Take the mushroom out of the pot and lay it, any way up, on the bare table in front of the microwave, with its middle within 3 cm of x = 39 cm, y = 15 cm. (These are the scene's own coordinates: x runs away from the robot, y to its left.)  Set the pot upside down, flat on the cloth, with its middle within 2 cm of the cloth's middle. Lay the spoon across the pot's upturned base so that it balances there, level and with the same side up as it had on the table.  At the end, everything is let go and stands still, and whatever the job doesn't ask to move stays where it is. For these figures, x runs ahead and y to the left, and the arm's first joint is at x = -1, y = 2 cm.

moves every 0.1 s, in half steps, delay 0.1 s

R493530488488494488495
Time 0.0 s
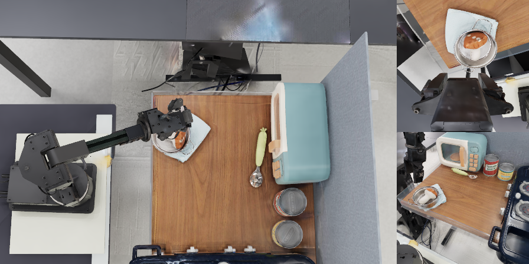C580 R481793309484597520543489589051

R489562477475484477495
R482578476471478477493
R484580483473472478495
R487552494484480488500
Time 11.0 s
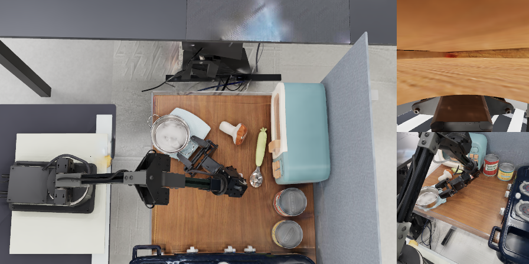C580 R492815296425526561563501577043

R496500503498500499488
R497500501498500499488
R499500502498500499494
R499500502500500500494
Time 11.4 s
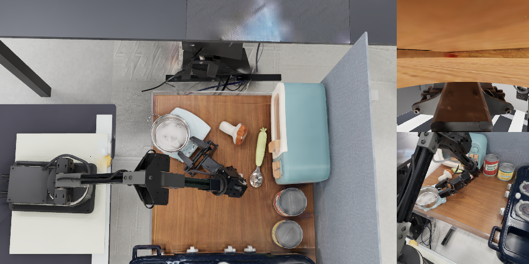C580 R492814296426526561564501577038

R498472499500500500494
R496440498500500500504
R499450497
R503474499
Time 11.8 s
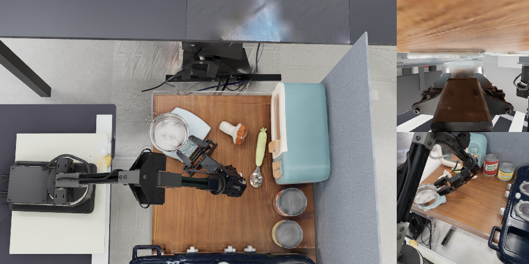C580 R491810296426528561563500577038

R501492498
R498496499
R500496500
R501494498
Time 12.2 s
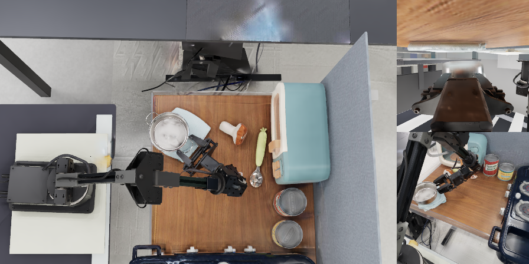C580 R491808296426529561563499577038

R501496498
hold
hold
R503486499506498492500
R502474501515494483500
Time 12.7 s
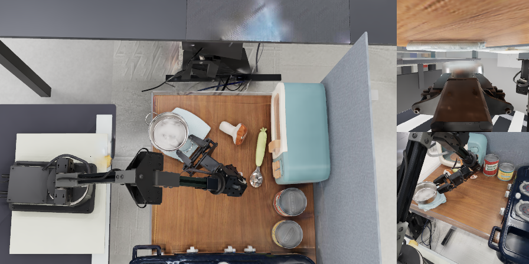C580 R491808296426528561563500577038

R504464502537488460500
R504460502552482445500
R503466504556480442500
R505472504559478440500
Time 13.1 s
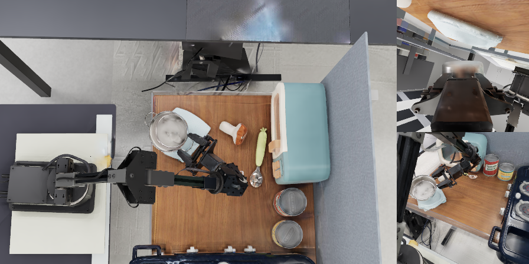C580 R492801296428532562549460577038

R505478504559476441500
R503482504559476441500
R505486503560478444500
R505488503560476444500
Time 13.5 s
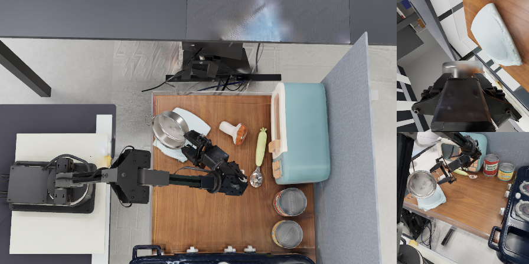C580 R492797297432534564510417554038

R504492502559476441500
R504492502558478443500
R504494502560478444500
R502498501560478444500
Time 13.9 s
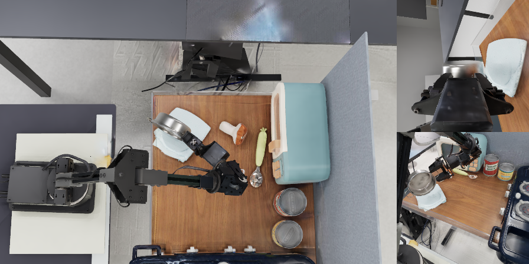C580 R493795298434533567464407511038

R501502498560480444500
R502506496560480444500
R504512495560482444500
R504516495561484445500
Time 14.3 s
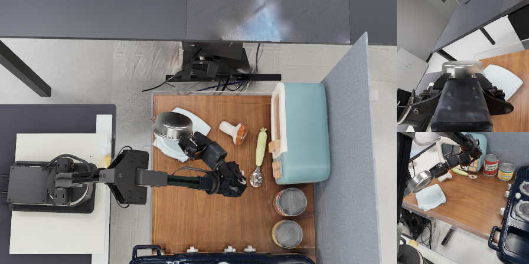C580 R494795298436530570431437464038

R503528495562486448500
R501540494561486449500
R501556494547492467500
R503566495532496484500
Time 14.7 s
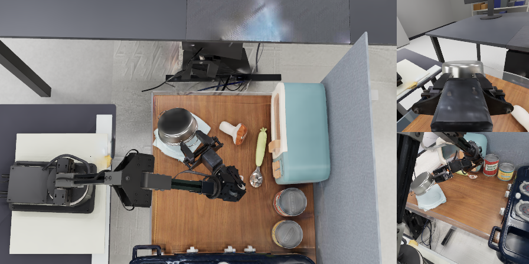C580 R494799298437523575422489438038

R506564492516500494500
R510556489
R511546485
R512546484
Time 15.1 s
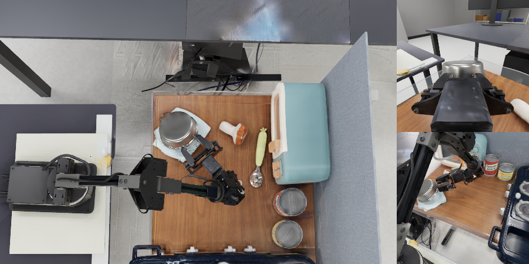C580 R495809297437516576423499436038

R510542487
R508540488
R505532489
R502526492
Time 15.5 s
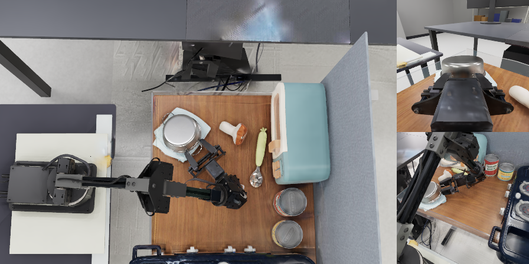C580 R497814295438515577422499437038

R501518494499500497514
R501514494497500496513
R500514496497500496509
R502512496
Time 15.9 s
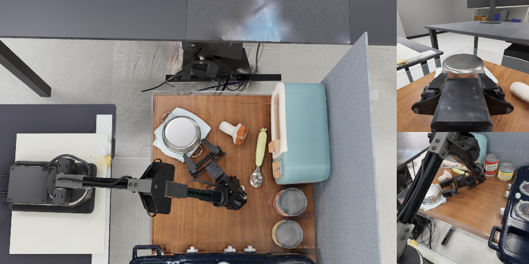C580 R497816295437515577422499437049

R502510496
R502512496
R499508497
R499506497
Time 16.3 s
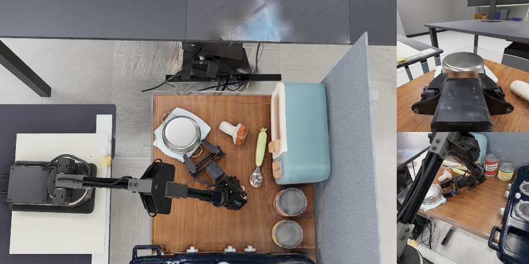C580 R497817294437516576423500437050

hold
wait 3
R505486494
R510474487
R528462478469510494500
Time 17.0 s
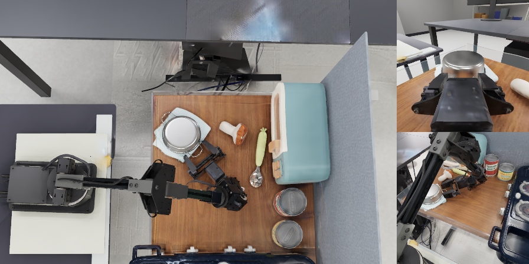C580 R498817294438517577422500437050

R543454470441520490500
R554454470428530484500
R553466472425536486500
R551476476427542490500
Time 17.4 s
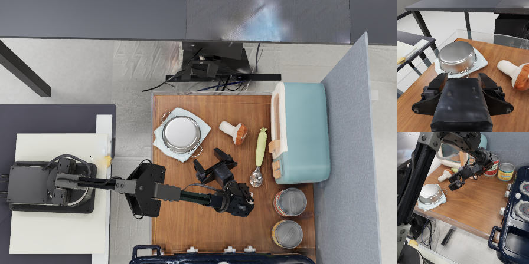C580 R505812288451550571413480455050

R550478477430548489500
R554482479435554487500
R554484484441556485500
R558492485447562482494
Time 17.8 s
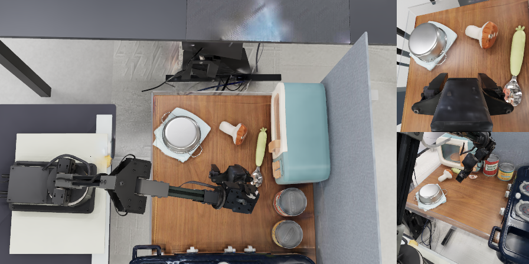C580 R517810280479584549404473504050

R561496487453566478494
R566508487466558479495
R569522490476546480500
R550520497488526488500
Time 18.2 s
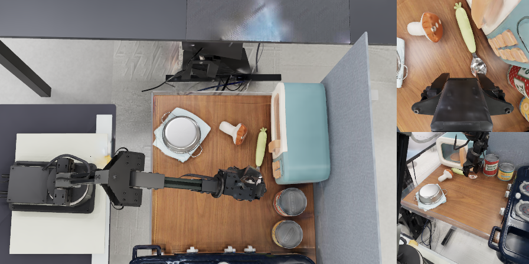C580 R530811275509597523415496552044

R520524505
R506512507
R501502507
R498500508
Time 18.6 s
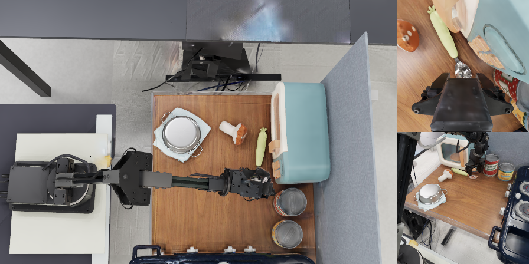C580 R535814274514597519419500558043

R498500508
R499500506
hold
hold
